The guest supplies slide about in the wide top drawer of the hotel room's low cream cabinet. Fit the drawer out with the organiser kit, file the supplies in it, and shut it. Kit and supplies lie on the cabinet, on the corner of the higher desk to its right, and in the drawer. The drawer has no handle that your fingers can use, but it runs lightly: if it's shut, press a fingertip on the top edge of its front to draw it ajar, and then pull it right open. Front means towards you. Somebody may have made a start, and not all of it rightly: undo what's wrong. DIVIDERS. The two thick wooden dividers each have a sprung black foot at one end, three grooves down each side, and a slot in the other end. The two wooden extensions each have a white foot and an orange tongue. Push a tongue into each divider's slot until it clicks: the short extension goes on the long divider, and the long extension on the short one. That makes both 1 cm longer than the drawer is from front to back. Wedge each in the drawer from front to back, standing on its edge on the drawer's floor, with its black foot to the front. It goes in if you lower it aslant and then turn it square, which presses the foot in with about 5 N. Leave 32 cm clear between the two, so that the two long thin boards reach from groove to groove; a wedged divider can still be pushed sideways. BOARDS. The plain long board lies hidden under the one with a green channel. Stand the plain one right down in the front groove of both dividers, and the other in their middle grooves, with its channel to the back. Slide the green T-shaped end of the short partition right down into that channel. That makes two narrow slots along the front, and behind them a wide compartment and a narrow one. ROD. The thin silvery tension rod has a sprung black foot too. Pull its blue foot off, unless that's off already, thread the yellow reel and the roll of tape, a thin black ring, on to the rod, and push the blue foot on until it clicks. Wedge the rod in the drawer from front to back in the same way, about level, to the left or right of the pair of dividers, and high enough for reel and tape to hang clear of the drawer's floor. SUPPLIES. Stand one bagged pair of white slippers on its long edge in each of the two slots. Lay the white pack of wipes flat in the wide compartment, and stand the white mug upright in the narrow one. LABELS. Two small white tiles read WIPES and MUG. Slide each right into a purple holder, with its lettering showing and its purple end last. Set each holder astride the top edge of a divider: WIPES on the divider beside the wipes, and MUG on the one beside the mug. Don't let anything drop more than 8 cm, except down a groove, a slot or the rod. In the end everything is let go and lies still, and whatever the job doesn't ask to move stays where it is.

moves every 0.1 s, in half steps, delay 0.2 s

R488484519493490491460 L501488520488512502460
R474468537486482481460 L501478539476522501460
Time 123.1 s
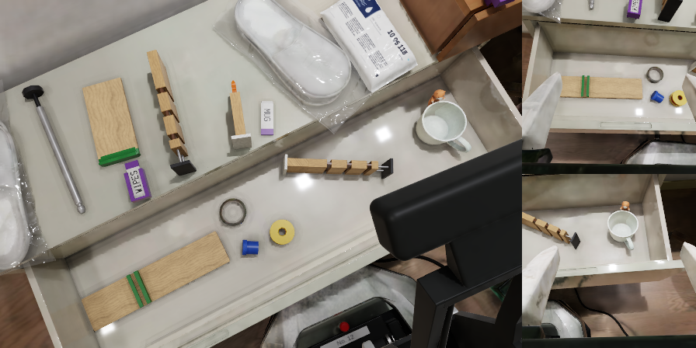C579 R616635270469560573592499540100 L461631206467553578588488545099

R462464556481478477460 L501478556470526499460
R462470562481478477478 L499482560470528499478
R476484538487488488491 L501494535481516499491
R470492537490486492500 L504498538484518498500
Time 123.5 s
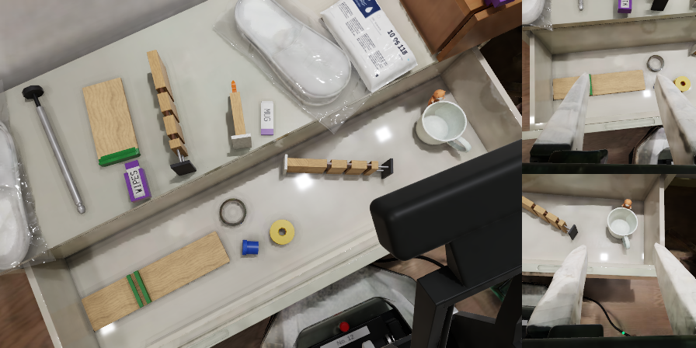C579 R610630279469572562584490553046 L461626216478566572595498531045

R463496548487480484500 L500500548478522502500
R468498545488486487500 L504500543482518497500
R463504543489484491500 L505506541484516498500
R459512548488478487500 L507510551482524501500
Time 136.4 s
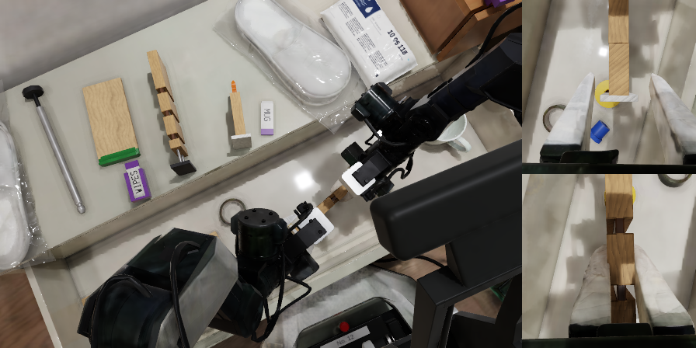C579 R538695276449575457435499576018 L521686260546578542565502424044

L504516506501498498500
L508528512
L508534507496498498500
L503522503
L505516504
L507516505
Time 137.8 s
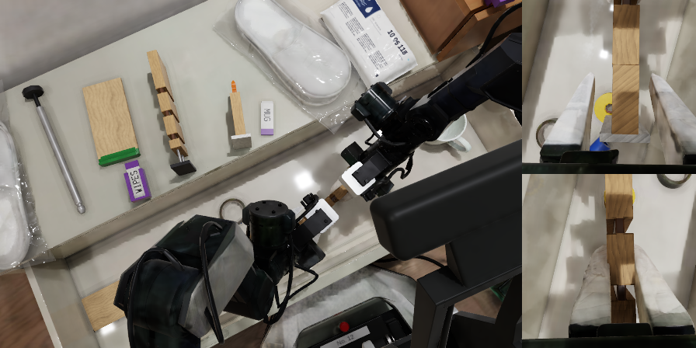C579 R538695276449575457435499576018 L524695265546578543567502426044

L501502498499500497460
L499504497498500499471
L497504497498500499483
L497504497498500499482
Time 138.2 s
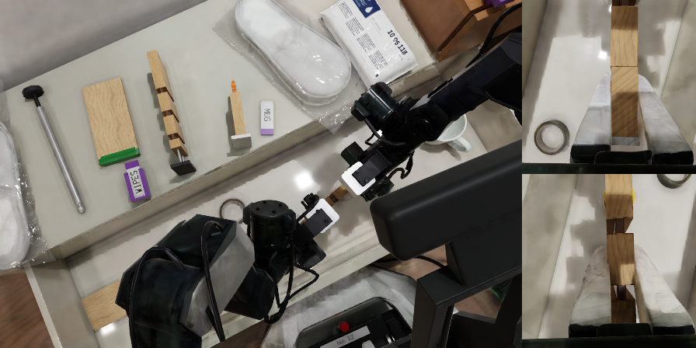C579 R538695276449575457435499576018 L525695265547577543567501425018

L499502497498500499482
L497504497
L499504497
L499502497
L497504497
L499502497
L499502497
L497504497
L499502497
L499502497
L497504497
L499502497
L499502497
L499504497
L499502497
L497502497
L499504497
L499504497
L497502497
L497504497
L499504497
L499504497
L497502497
L499502497
L499504497
L499502497
R506504507503502499490 L492510488495500502490
R510508513504502495490 L489516480491500505490
R514510514505502493490 L488520478490500504490
R513510516505504493490 L485522474489500506490
R514512519505504493490 L484524472488500508490
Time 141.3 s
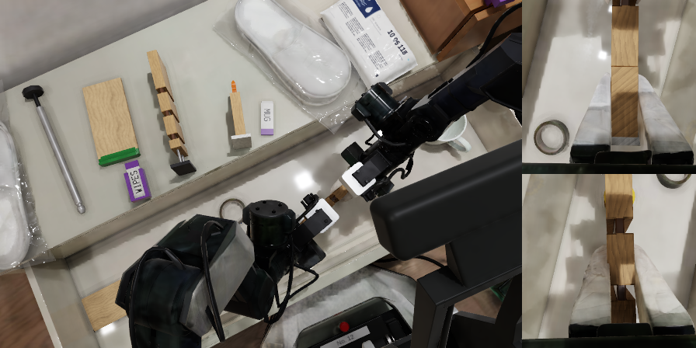C579 R538695276449575457435499576018 L525695264547578542567501425018

R516510519505504493490 L484524470486500507490
R512508513502502494490 L488522471487502505490
R507506514504502495490 L489522469490502504490
R505506515 L492518477492500503490
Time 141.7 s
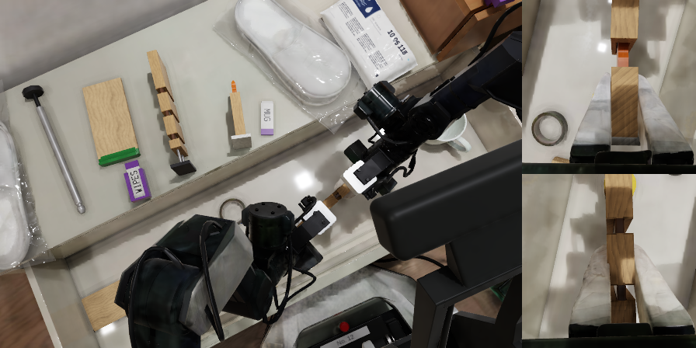C579 R541697278452578459436500577018 L522697262544581539567499426018

R504504510 L495510485495500502490
R503504508 L496504494
R502504505 L495502496
R502504505 L497502497
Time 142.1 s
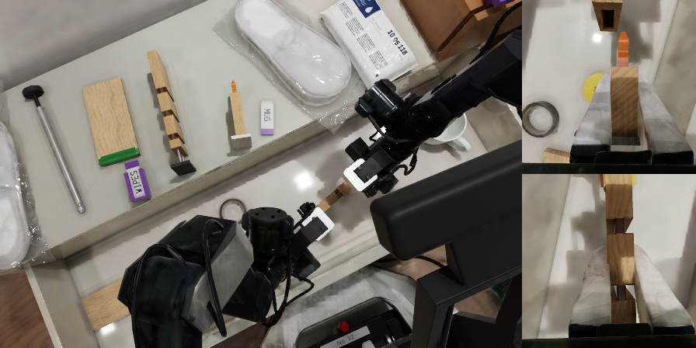C579 R541697279452578460436500577018 L522700259543583536567498425018

R504504506 L497502497
R504504506 L497502497
R504504506 L497502497
R502504505 L497502497
R502504505 L497502497
R504504506
R504506506
R502504505
R502504505
R504504506
R504506506
R503506503
R503504503
R505504504
R505506504
R504506506
R505504504
R505504504
R503504503
R503506503
R505506504
R505506504
R505506504
R519496512500516496490 L494504508500486500490
R533488520499528491490 L488510514503472499490
R542482524502532490490 L489516521506466500490
R541482526501534492490 L494522519504464502490
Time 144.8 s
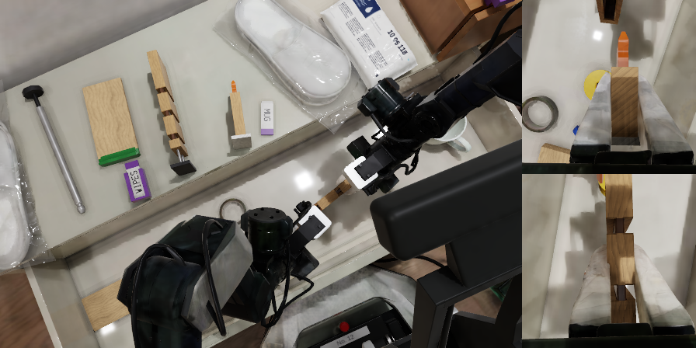C579 R542696280450579463442501581018 L520700260540583538572498431018

R543482522499534491490 L499522523504462502490
R543484522500534489490 L503518529504462500490
R541482521500534489490 L502516531507464499490
R543482522501532492490 L502516533507464499490
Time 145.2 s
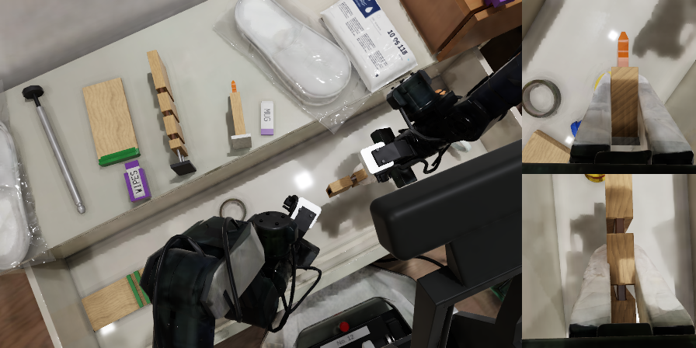C579 R549691285447581475463504593018 L517704264526583549589500454018

R543482522501532492490 L502516531506462500490
R542482524500534489490 L502516531506462500490
R542482524500534489490 L504514532507464499490
R542480524501534492490 L502516533507464499490
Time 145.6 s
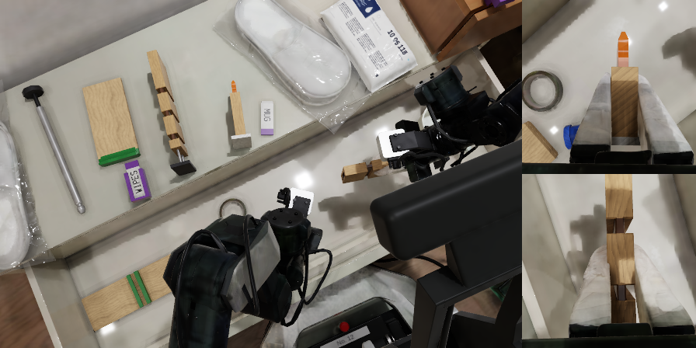C579 R557687289448584488489507599018 L516708271508581558599502484018

R529490514500520494490 L502516533506462500490
R513500505502506496490 L500516530506462500490
R506506502 L503518529506464500490
R505506504 L503518529504464500490
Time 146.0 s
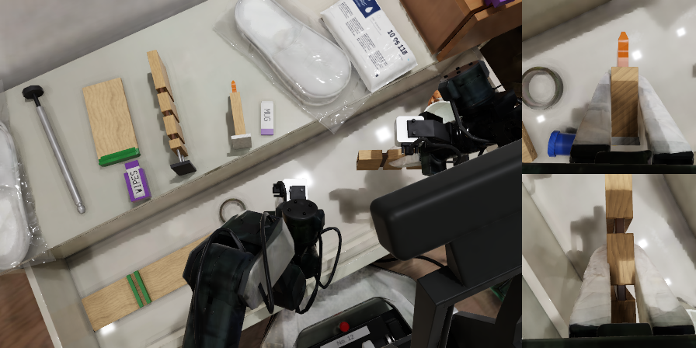C579 R562684292449586496503507600018 L514711276493579561600502509018

R506504502 L503518529504464500490
R506506502 L502516531506462500490
R506506502 L502516531506462500490
R506506502 L502516531504464500490
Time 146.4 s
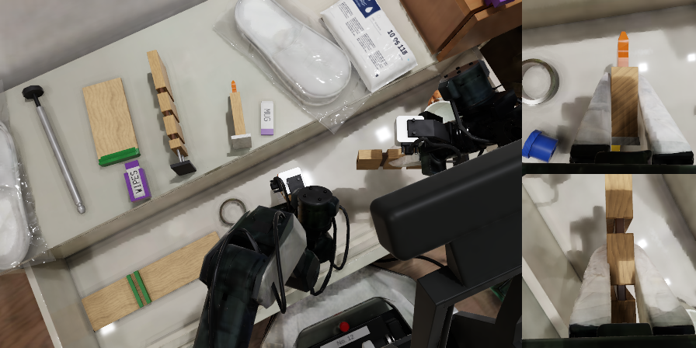C579 R562684292449586496503507600018 L512715282473576559591501541018

R506506502 L503520525504472500490
R506506502 L502522520504480500490
R504504502 L503520510502490501490
L503518503
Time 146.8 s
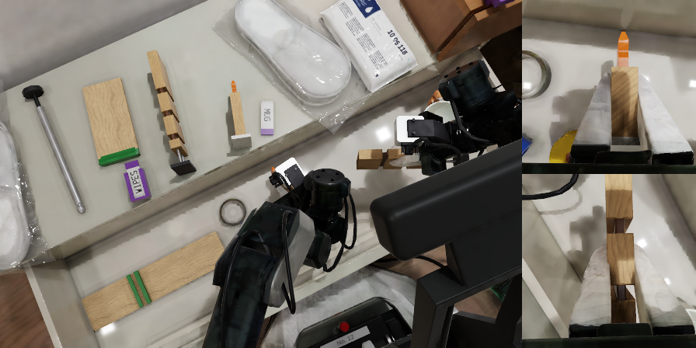C579 R562684292449586496503506600018 L512718287462575554582499558018

L502518501
L499518502
L498516504
L499516502
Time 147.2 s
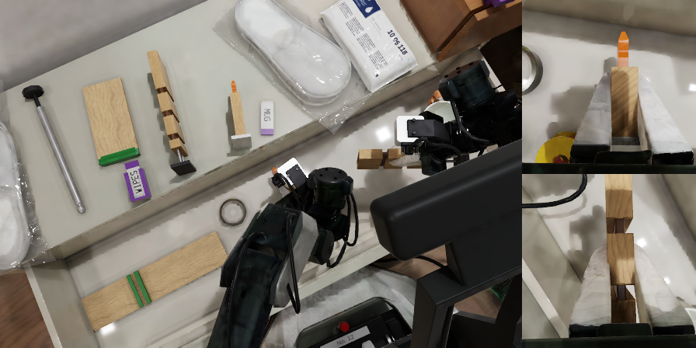C579 R562684292449586496503506600018 L512722287461575553580499560018

L502516501
L502512501
L502506501
hold
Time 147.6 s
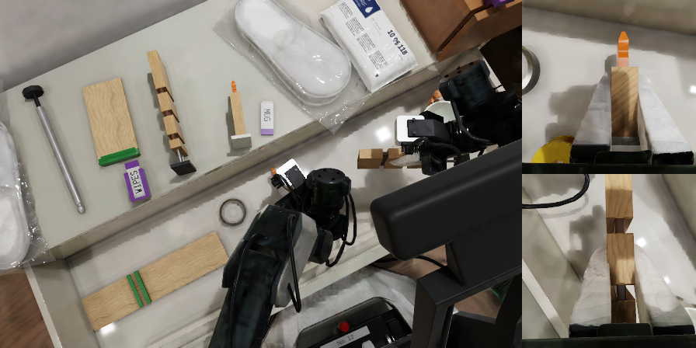C579 R562684292449586497504506600018 L512725287460575553580500560018

hold
hold
hold
hold
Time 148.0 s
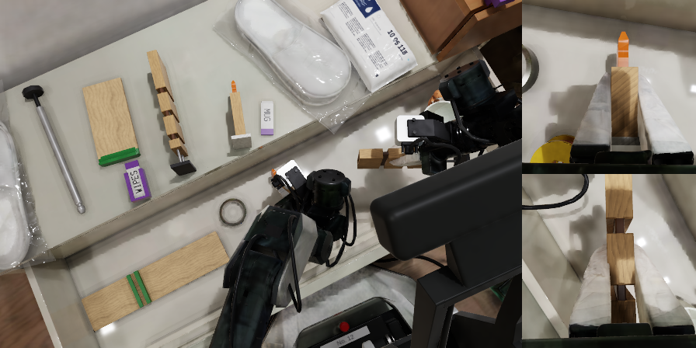C579 R562684292450586497504506600018 L512725287460575553580500560018

hold
L500502500500498500522
L500500500500498500522
L500500500500500500517
hold
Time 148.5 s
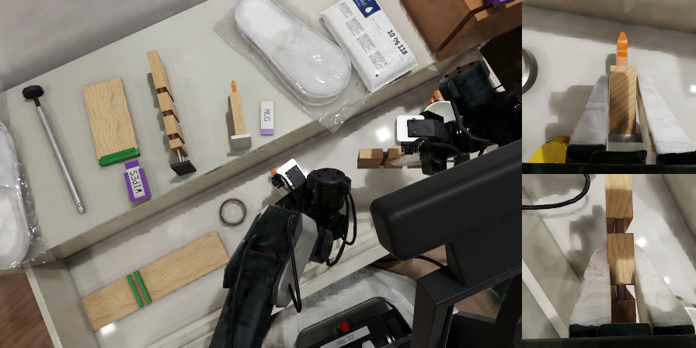C579 R562684292450586497504506600018 L512725288460575553580500560029

hold
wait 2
L504472491
L508444481
L510436487
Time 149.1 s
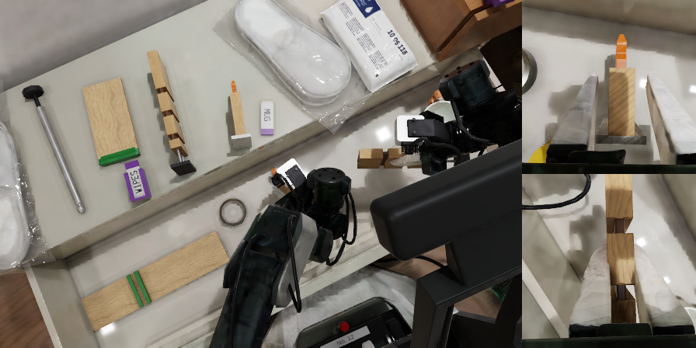C579 R562684292450586497504506600018 L512725287460575553580500560038

R486514486499490502490 L493432495
R472528473500478504490 L471436490
R466532467500474504490 L465440490502500501500
R465528468500476506490 L457442493504500502500
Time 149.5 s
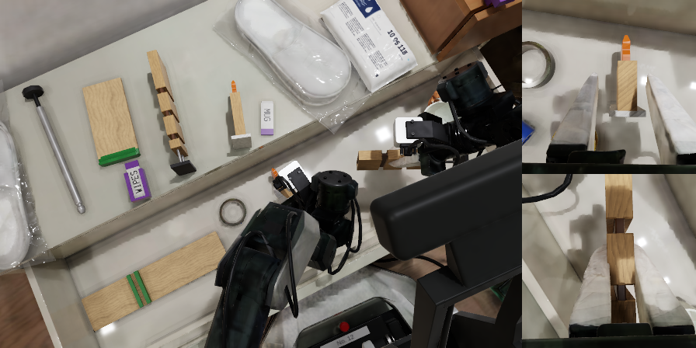C579 R561687290450586493498506600018 L511713283461575553581500559038

R465528470499476508490 L452444491504502502500
R462528471500476506490 L448444490
R463530470500476506490 L445444491502502501500
R464530468500474506490 L445444491
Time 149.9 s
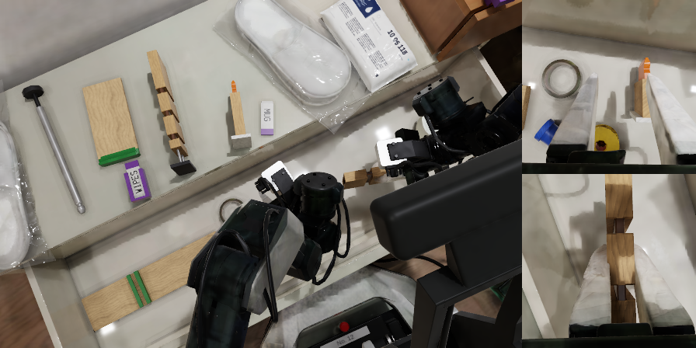C579 R555693284449584485481506598018 L502702281460574554581500559038

R465532468498474506490 L444446490504502502500
R464530468498474506490 L442448489
R464530468500476506490 L439450486504502502500
R464528468499476508490 L438450488
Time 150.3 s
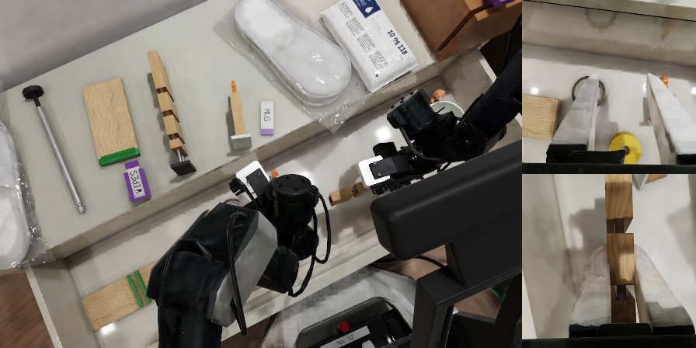C579 R548699278450583475464506593018 L492692280461573556582500557038

R464530468499474508490 L435454489504500502500
R464530468500474506490 L434458488504502502500
R464528468500476506490 L434460488504502502500
R464528468498476506490 L430464486504502502500
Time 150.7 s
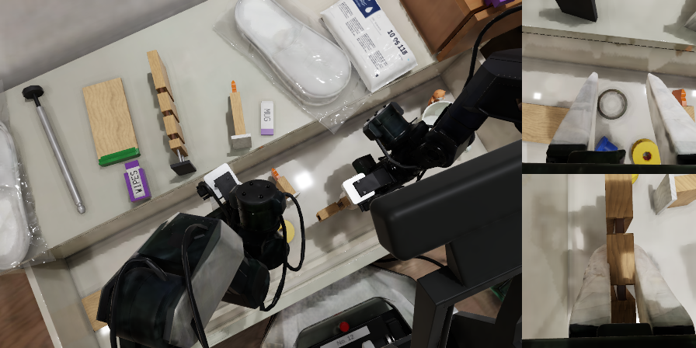C579 R543705273451581468450504586018 L482684278462572558583499555038

R464530468498474506490 L427468487506502502500
R464530468499474508490 L425472487
R464528468499476508490 L425478489503502503500
R464528468500476506490 L422480494505504504500
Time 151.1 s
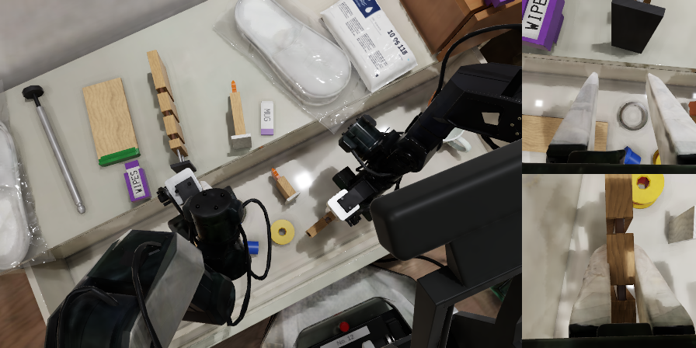C579 R537711267455579459436503576018 L468678275463570561585498553038

R464528468500476506490 L421486492505502504500
R470528477500482506490 L420490495505500504500
R478528485498488504490 L420494500505500504500
R484526487498490504490 L419496502505502504500
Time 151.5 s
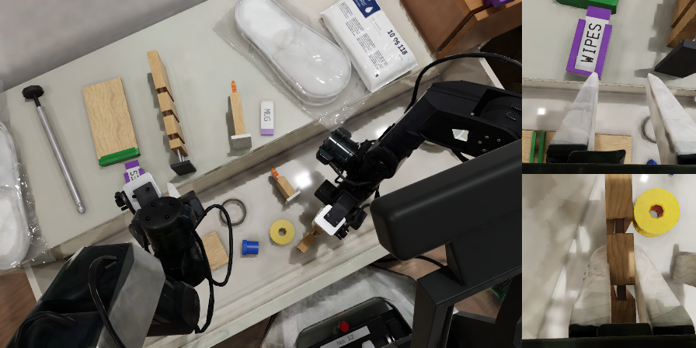C579 R531717261459578452424501565018 L454675274464568564587498550038

R487528490500494504490 L419498508505502504500
R492528494 L419498514505502504500
R495530496 L421500518505502504500
R496518500 L423506518503502503500
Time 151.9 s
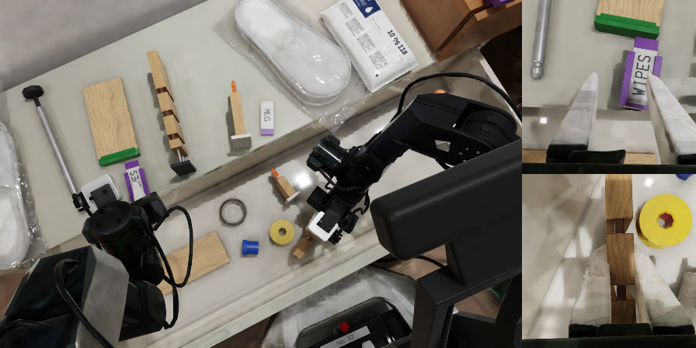C579 R529724258461577449421501561018 L438674276465564568588498547038

R497506501 L426506523503502503500
L430502523
L453502515501500503500
L463500515501502503500
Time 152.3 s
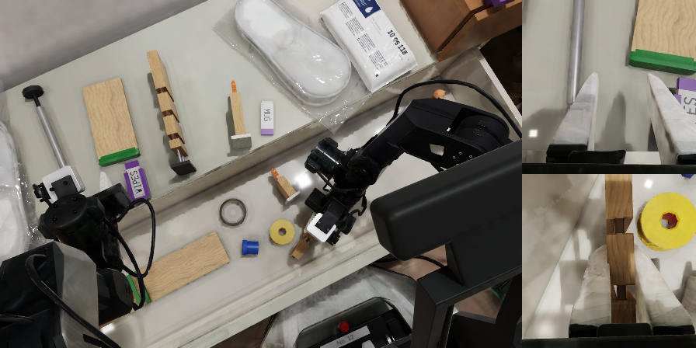C579 R528725258461577449421500561018 L425675280466562570589498545038

L469500518
L467498517502502501500
L474498515
L478502511
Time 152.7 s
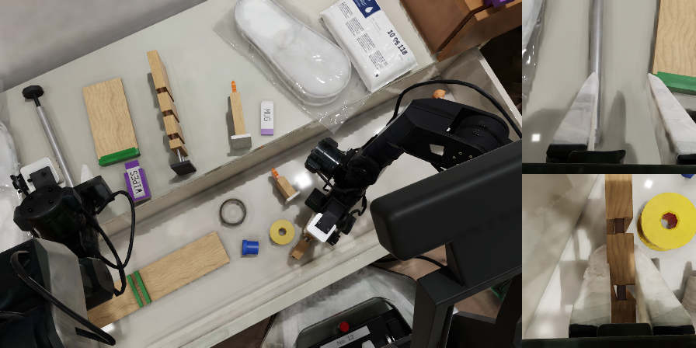C579 R528725258461577449421500561018 L417674284466561572590498544038

L484502508501500503500
L485500509
L486502507
L485498509
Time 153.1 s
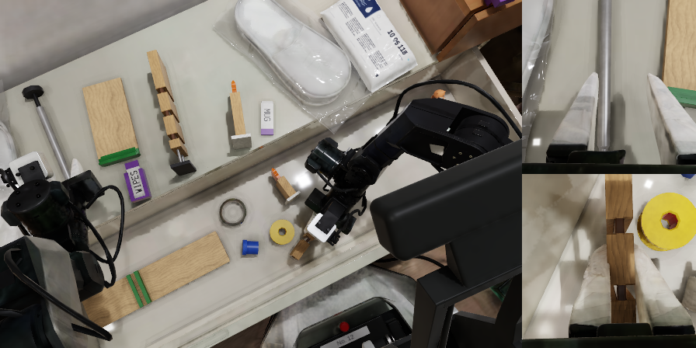C579 R528725258461577449421500561018 L414674285466560572590499544038

L486500507500502500500
L491500505
L496502500
hold
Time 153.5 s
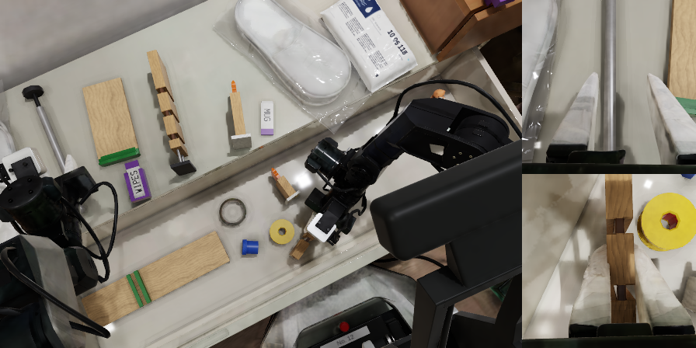C579 R528725258461577449420500561018 L412674287466560573590499543038

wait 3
L491524507
L484538513
L482546512
L488526508
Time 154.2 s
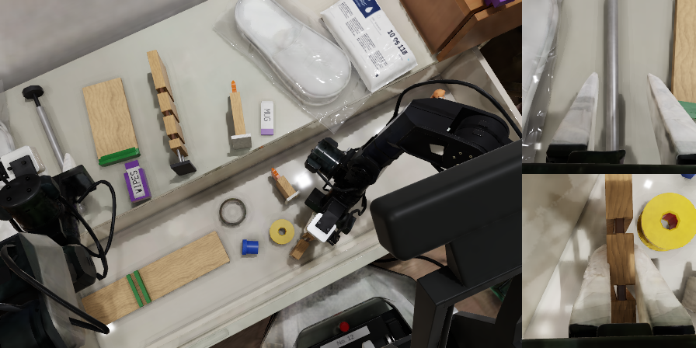C579 R528725258461577449420500561018 L410676288466560573590499543038

L493518508
L494516510
L494518510
L497520507
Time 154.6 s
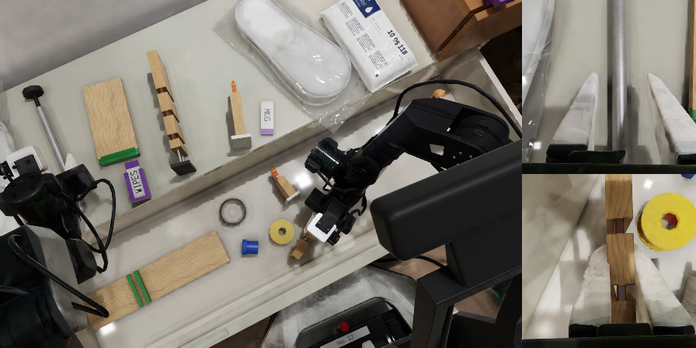C579 R528725258461577449420500561018 L408682290466560573590499543038

L498516506
L497512507
L497514507
L499514508
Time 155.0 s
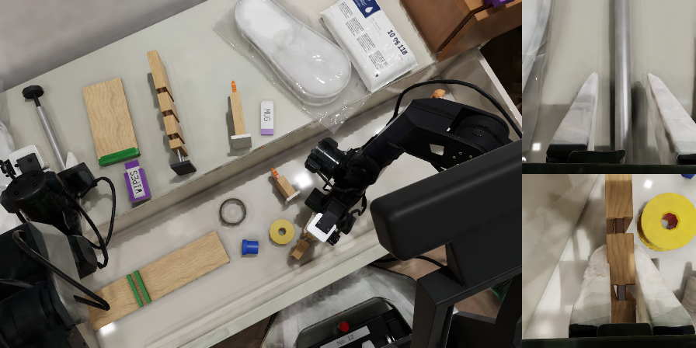C579 R528725258461577449420500561018 L407685291466560572590499543038

L500510504
L501504503
hold
L504500502500500500461
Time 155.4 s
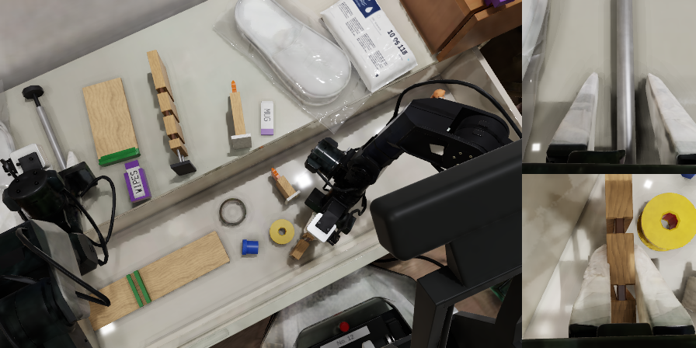C579 R528725258461577449420500561018 L406687292466560572590499543038

L504500502500500500461
L504500502500500500476
L502500501500500500487
L504500502500500500487
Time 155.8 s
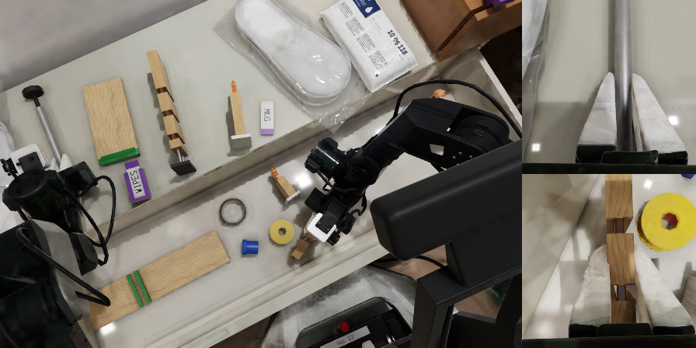C579 R528725258461577449420500561018 L406687292466560572590499543013

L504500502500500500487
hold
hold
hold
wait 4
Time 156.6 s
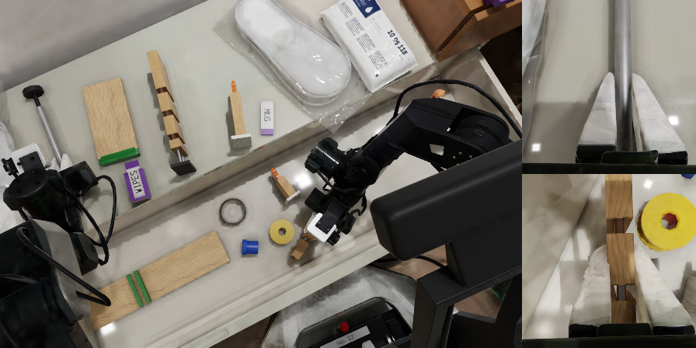C579 R528725258461577449420500561018 L407687292466560572590499543013

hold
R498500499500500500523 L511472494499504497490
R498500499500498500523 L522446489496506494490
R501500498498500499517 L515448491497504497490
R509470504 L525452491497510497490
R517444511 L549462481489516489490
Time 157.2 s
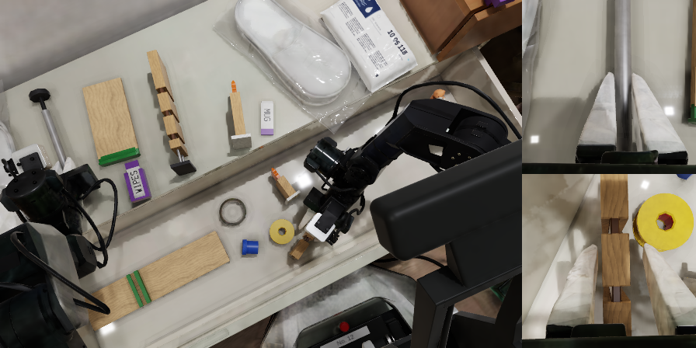C579 R527726259460576450420498560038 L410683290469564571591497542013

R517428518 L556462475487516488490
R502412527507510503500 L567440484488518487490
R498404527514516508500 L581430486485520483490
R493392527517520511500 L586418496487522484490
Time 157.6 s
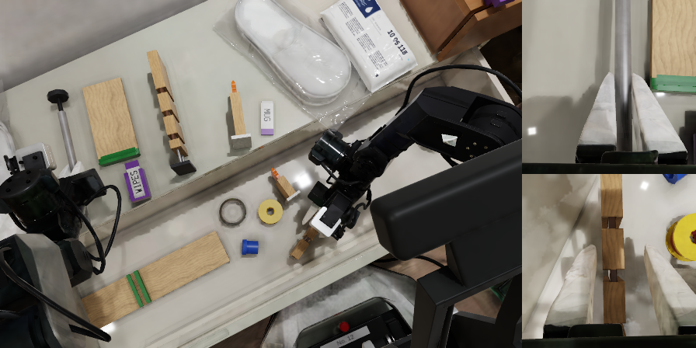C579 R529717262459577451421497561039 L419677286482571568594494533013

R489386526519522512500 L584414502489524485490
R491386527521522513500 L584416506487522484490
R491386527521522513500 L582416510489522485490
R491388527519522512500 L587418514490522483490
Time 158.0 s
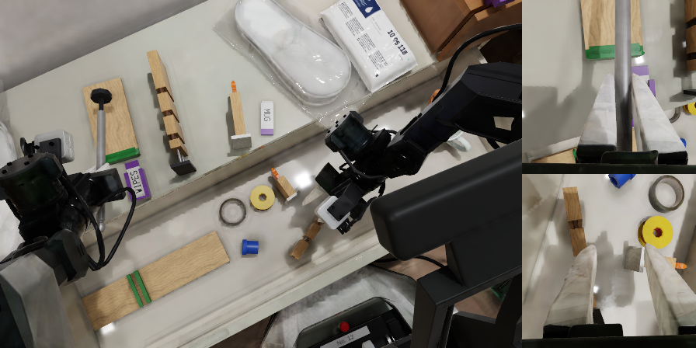C579 R526695270444578472433478571039 L439663283503582557597483518013

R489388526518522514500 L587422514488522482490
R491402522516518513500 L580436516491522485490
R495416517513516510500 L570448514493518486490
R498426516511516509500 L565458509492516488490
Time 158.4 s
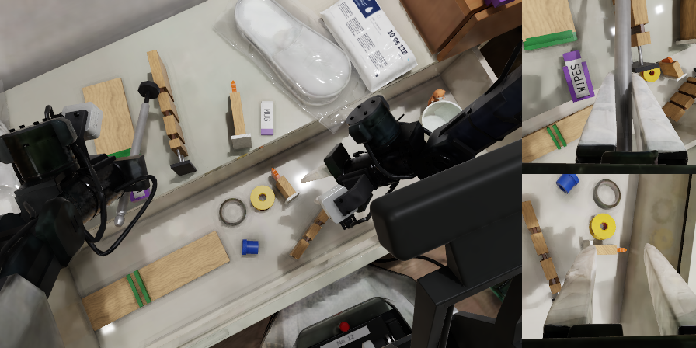C579 R522674277434574492448461576039 L456650284521586547596473506013

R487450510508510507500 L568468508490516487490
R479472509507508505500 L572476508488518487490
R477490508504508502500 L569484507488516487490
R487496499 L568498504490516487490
